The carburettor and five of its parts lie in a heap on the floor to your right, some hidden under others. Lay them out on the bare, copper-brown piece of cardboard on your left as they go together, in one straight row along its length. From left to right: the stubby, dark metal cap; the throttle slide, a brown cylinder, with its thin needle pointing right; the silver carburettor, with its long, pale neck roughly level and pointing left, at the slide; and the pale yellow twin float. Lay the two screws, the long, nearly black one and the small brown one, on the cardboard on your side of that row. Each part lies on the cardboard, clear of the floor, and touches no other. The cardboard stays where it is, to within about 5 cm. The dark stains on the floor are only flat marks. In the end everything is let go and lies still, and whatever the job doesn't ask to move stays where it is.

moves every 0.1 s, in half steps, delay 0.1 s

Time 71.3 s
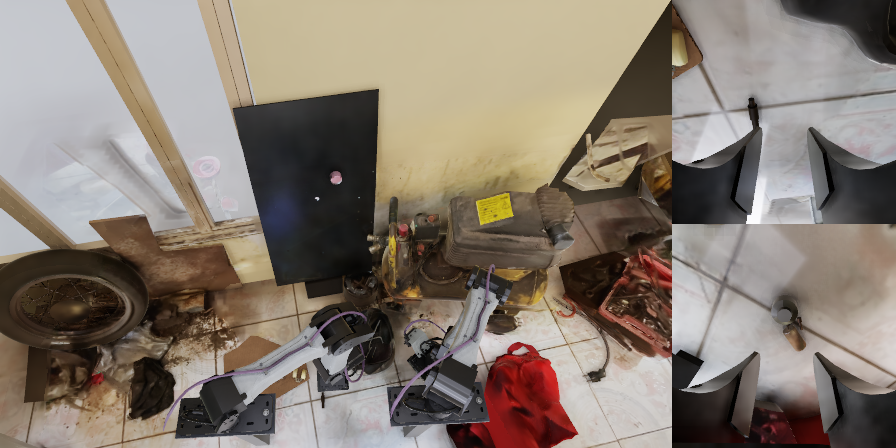C557 R565843327477595522574502567051 L489847317498598518600501506042

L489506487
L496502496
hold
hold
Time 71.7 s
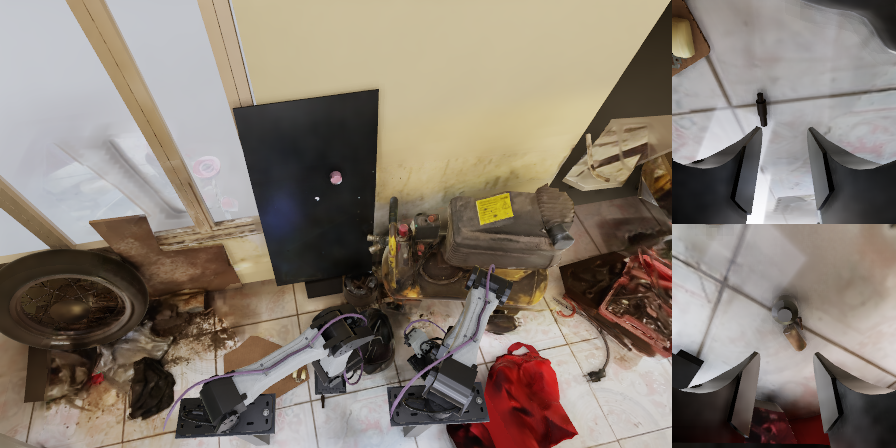C557 R565843327477595522574502567051 L487848316496599517600503505042

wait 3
L489504487
L478508478
L471512469
L474512472
L482512480502498496500
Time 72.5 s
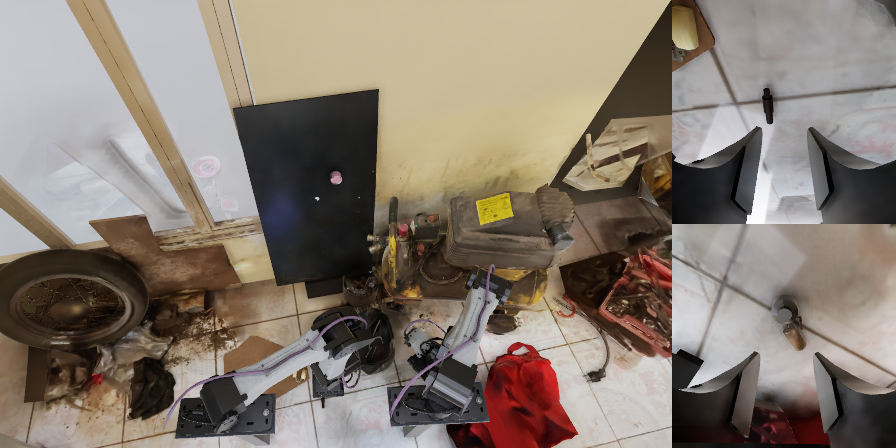C557 R565843327477595522574502567051 L483849312494599515600505505042

L495512491505496492500
L502510498505498492500
L502510498505498492500
L502510498505500492500
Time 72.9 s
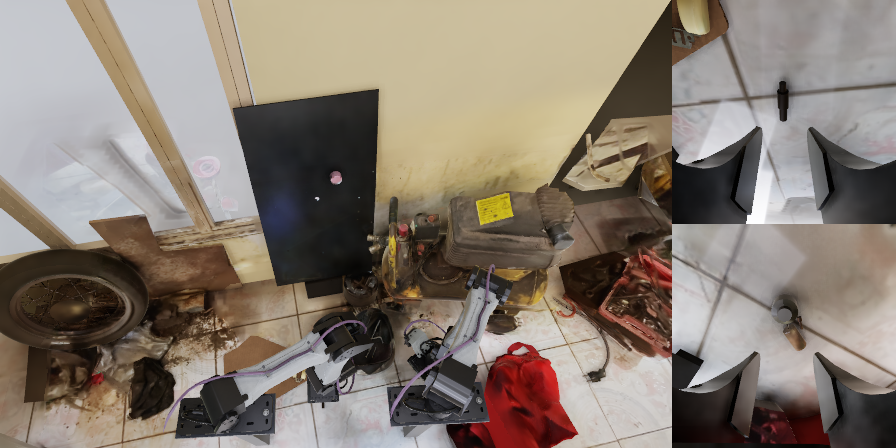C557 R565843327477595522574502567051 L481851310494599515600506506042

L504512498505500492500
L506510501505500492500
L512504503505500492500
L515500507505500492500
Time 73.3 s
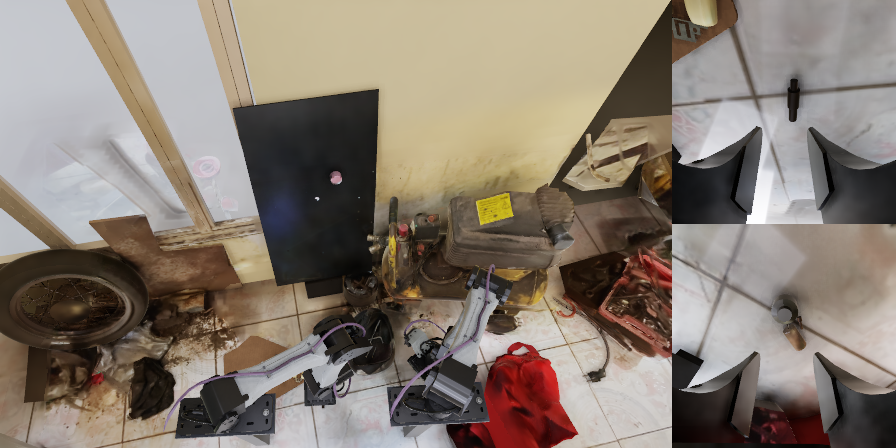C557 R565843327477595522574502567051 L479853308493599514600506506042

L519498510505500492500
L521500512505500492500
L519498510505500492500
L515498507505500492500
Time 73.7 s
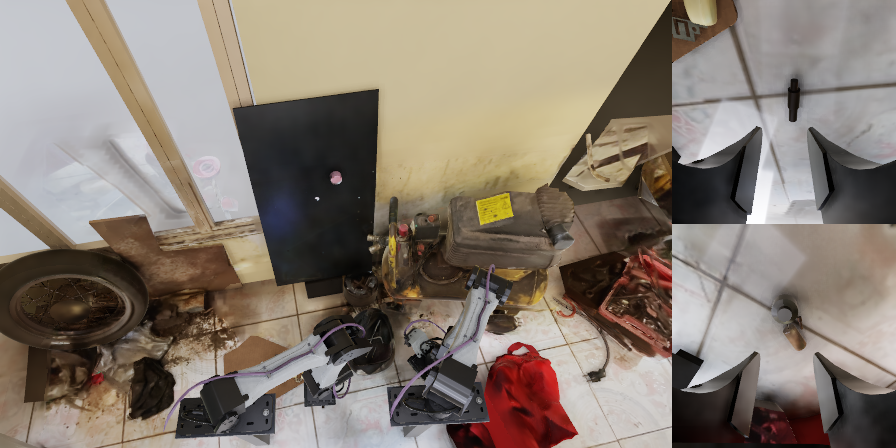C557 R565843327477595522574502567051 L479853308494599515600505506042

L511498507503500494500
L510498505
L504500502
hold
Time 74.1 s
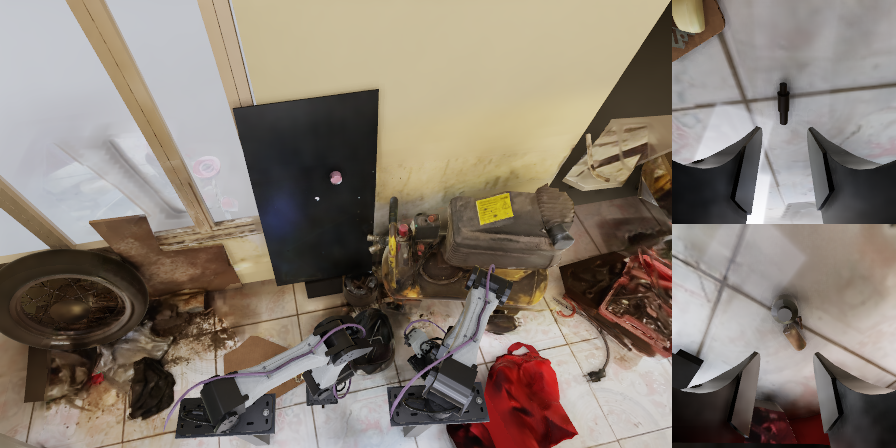C557 R565843327477595522574502567051 L481853309497599517600502506042

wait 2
L494510501
L492520501
L488522499
L486524497
L488522499
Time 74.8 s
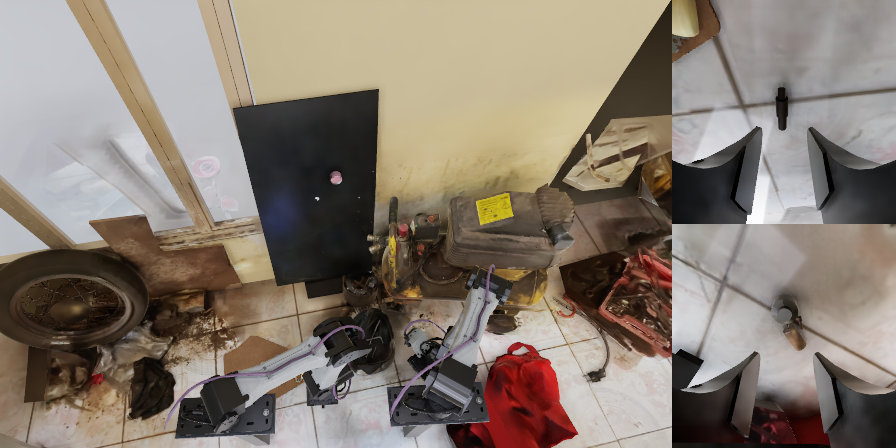C557 R565843327477595522574502567051 L481856309497599517600502506042

L488522501
L488518501
L488516501
L488516503
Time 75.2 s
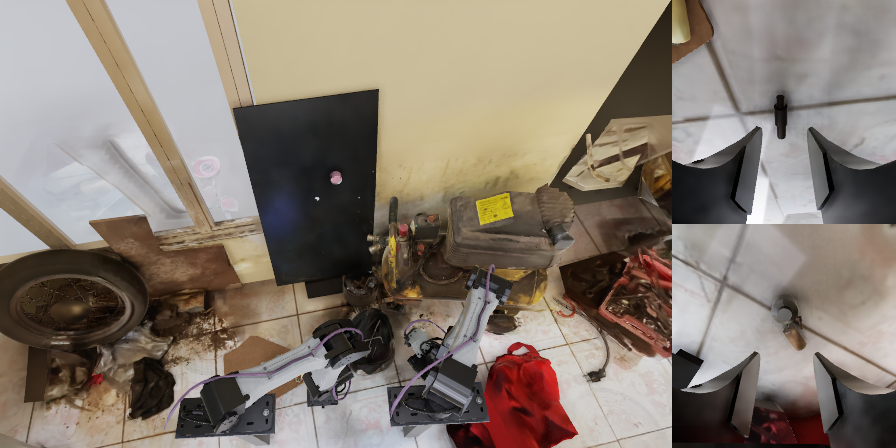C557 R565843327477595522574502567051 L482858309498598518600501506042

L488516503
L482512500497500506500
L476508496497502508500
L475506492495502510500
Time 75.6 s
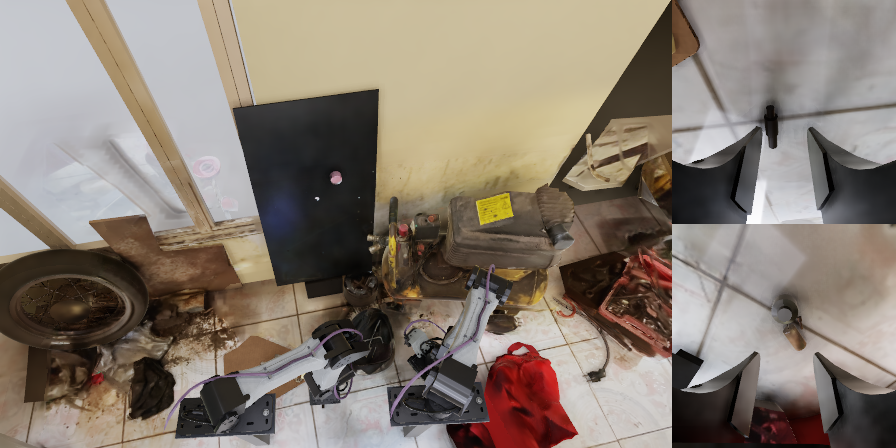C557 R565843327477595522574502567051 L483860311500598519600499506042

L475506492495502510500
L475506492495502508500
L471506489495502510500
L473504490495502510500
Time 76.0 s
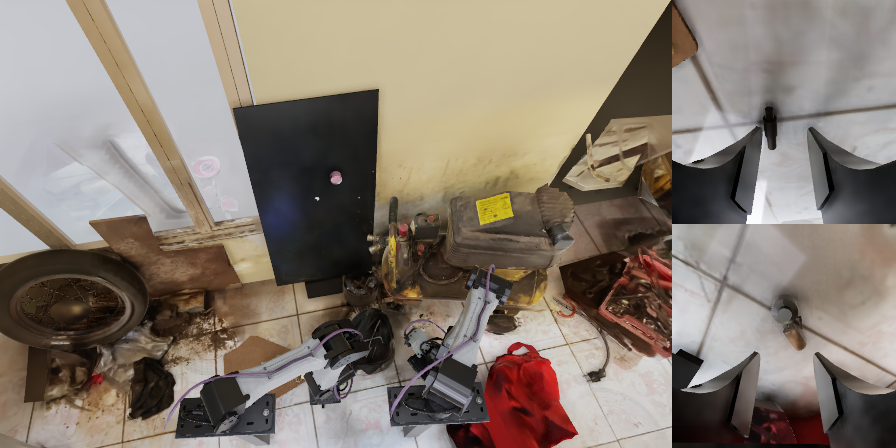C557 R565843327477595522574502567051 L483860311500598518600499506042

L479502492495500508500
L490500497
hold
hold
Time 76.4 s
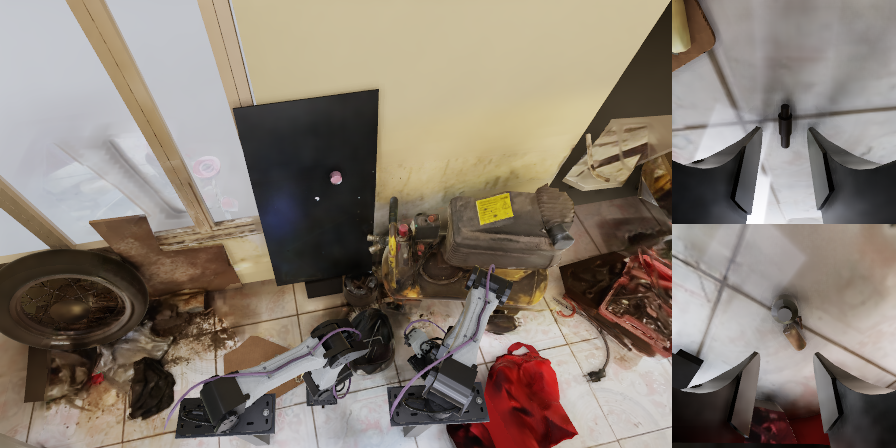C557 R565843327477595522574502567051 L480860310497599516600503506042

hold
hold
L500500500500500500460
L500500500500500500460
L517492512504500496476
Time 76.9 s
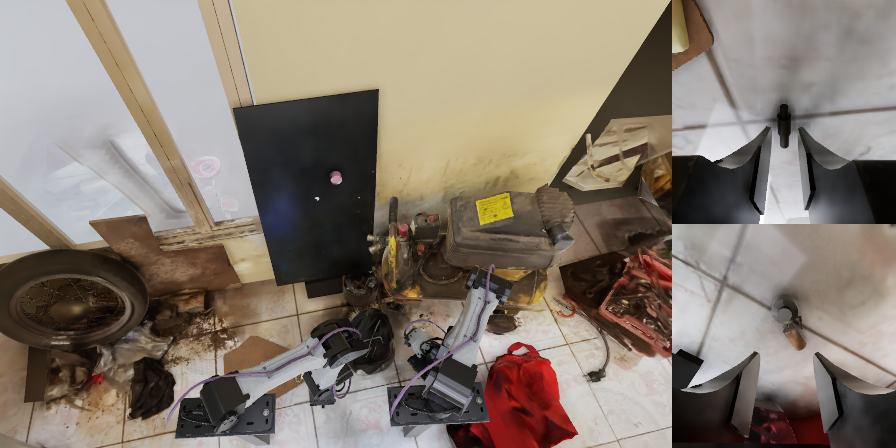C557 R565843327477595522574502567051 L480860309496599516600503506010

L538484526507500493491
L540476526507500493491
L538468526507500491491
L540450526507500491491
L538436526507500491491
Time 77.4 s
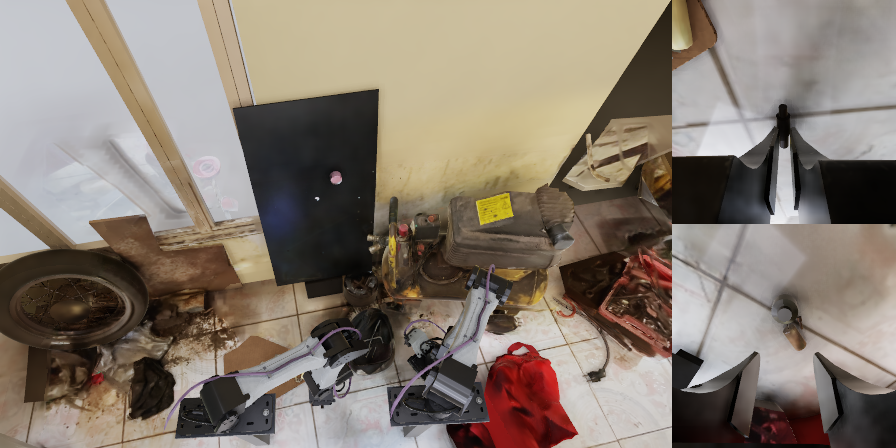C557 R565843327477595522574502567051 L480858309495599515600504506010

L547416532509500489491
L555402537511500485491
L547428532511500487491
L540460528509500487491
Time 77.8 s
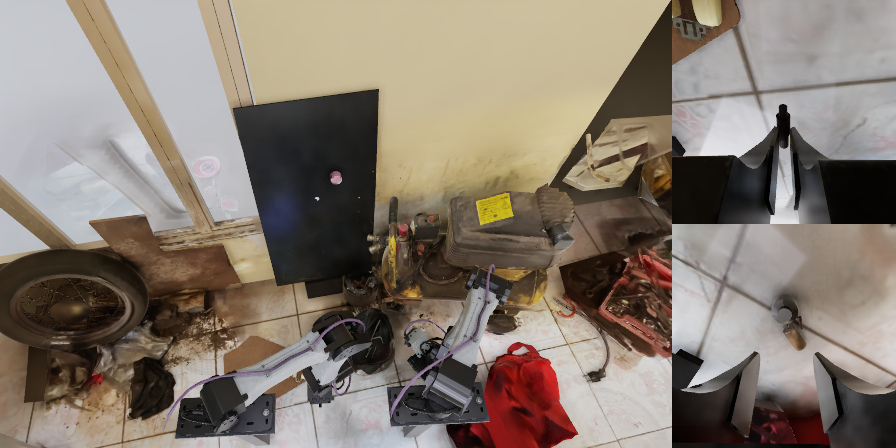C557 R565843327477595522574502567051 L480847309494599514600505505010

L530488521509500489491
L521494514507500491491
L515496511507500493491
L511500509507500493491
L508502505505500494491
L504502504505500494491
L504502504505500494491
L506502505505500494491
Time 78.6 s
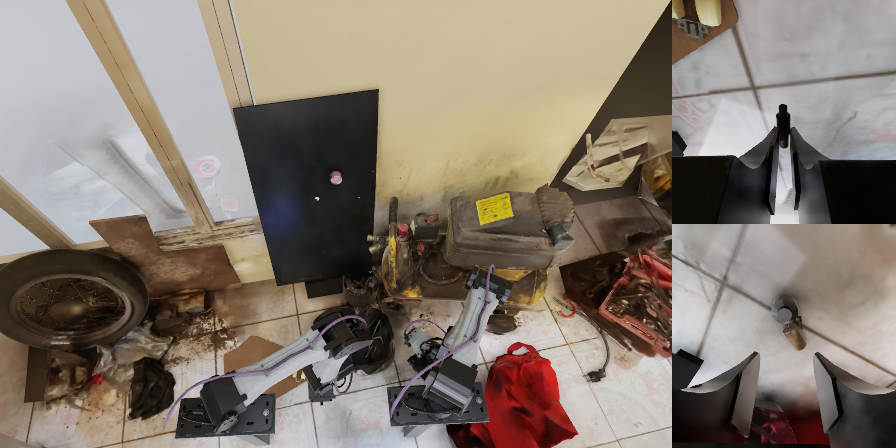C557 R565843327477595522574502567051 L480846309494599514600505505010

L507500507505500494491
L509500507507498493491
L509500507507498493491
L509500507507498493491
L507500507505498494491
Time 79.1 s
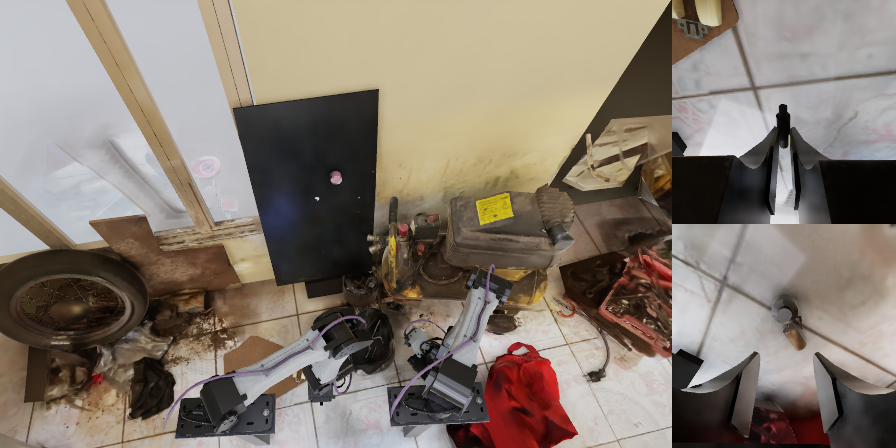C557 R565843327477595522574502567051 L480847309495599515600504505010

L506500505
L506500505
hold
hold
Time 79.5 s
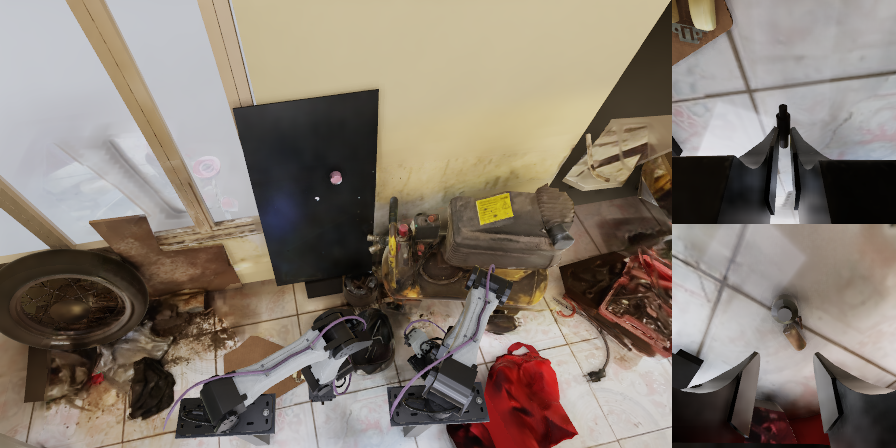C557 R565843327477595522574502567051 L481847310497599516600502505010

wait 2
L513492509502500498491
L530484521505500494491
L510456525505484494491
L488428527505468494491
L467416535507454495491
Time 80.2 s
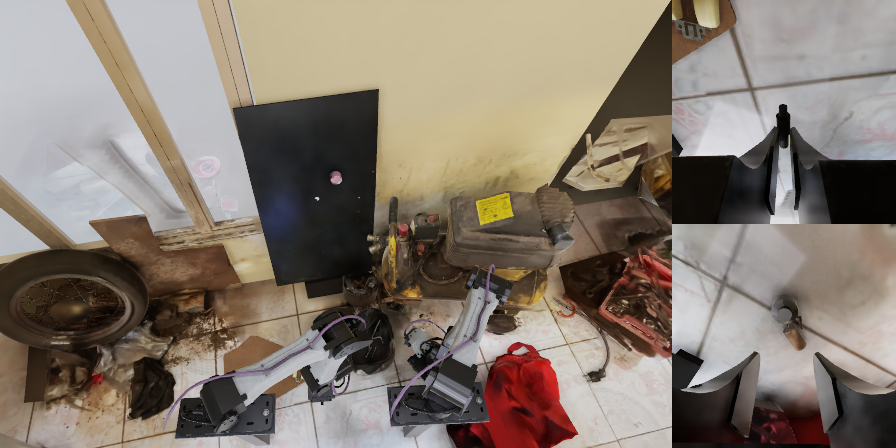C557 R565843327477595522574502567051 L477843309495599515599504511010

L467424551511448491491
L467450557513450491491
L457468552513454493491
L462480547513464493491
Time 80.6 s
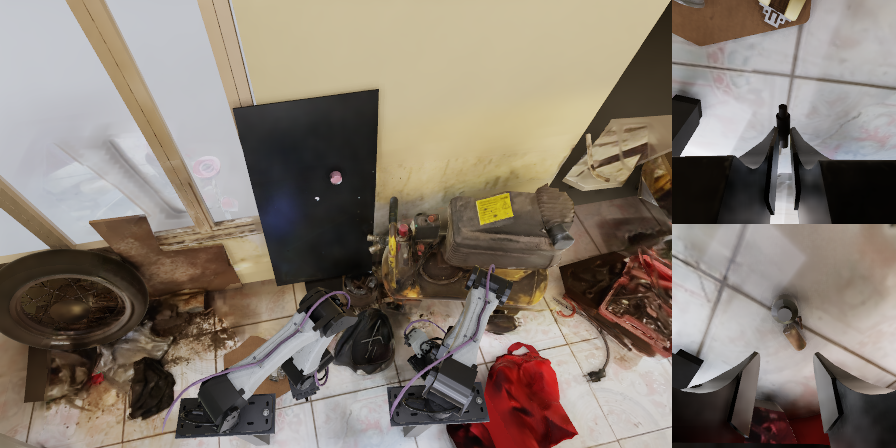C557 R565843327477595522574502567051 L465835311490599513593505538010

L456488542511468495491
L444494537510468497491
L437498530508470501491
L422502515504472502491
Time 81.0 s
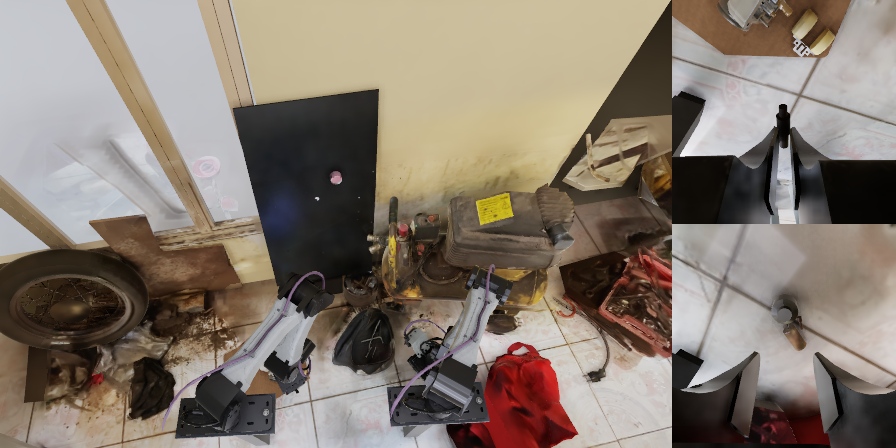C557 R565843327477595522574502567051 L457833316489598514581501558010

L417502509502474504491
L425502511502478504491
L424500515502478502491
L424498521502478502491
